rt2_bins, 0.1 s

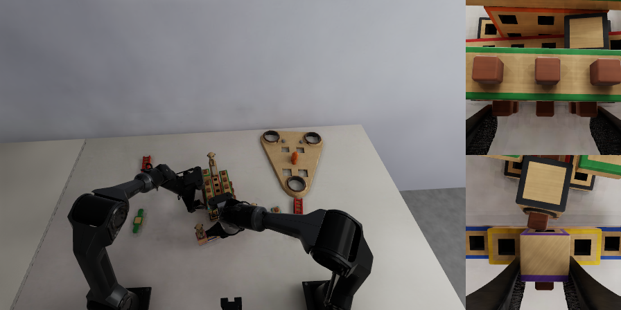R 212 -12 87, 19 10 -98, 34 -94 -3, 31. L 350 94 67, 10 -50 -86, -98 -19 0, 77. Camera -96 -35 887, 62 0 -79, -3 -100 -3

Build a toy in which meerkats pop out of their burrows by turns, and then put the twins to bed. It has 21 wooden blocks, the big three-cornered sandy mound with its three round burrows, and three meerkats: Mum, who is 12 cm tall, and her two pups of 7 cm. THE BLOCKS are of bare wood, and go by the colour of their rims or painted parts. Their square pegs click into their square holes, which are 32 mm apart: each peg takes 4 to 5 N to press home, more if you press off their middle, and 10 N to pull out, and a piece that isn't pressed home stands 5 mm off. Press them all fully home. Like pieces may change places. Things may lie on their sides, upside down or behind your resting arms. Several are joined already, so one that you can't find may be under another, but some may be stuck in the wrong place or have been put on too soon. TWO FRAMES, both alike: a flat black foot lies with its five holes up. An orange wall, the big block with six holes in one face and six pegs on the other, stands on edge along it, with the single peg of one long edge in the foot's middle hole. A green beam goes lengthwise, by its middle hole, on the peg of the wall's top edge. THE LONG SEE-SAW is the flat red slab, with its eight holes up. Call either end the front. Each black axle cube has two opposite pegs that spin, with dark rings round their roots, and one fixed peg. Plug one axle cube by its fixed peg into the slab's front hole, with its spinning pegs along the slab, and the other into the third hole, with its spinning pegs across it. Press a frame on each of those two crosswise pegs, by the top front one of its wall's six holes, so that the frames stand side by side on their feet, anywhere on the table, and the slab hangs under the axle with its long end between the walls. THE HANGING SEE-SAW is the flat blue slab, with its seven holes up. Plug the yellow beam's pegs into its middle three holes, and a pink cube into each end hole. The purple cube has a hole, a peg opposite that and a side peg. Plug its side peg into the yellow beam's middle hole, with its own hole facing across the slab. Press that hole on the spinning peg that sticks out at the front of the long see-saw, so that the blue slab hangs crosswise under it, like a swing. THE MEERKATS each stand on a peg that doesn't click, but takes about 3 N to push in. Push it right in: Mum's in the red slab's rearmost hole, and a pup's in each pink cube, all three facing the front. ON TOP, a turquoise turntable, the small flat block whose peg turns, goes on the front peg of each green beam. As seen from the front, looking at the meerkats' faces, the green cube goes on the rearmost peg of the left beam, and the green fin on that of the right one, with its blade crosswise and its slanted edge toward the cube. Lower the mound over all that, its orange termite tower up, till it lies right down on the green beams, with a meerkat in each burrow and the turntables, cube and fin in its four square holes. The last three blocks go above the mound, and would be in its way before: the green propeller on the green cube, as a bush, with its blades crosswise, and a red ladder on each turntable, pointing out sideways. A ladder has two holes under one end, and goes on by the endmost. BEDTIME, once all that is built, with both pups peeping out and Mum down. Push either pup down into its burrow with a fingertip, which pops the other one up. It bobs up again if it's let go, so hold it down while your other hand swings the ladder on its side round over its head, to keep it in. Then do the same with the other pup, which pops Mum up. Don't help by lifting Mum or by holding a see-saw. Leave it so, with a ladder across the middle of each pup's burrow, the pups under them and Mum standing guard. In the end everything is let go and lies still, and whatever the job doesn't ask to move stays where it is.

0 128 128 128 127 129 128 255 128 128 128 128 128 128 164
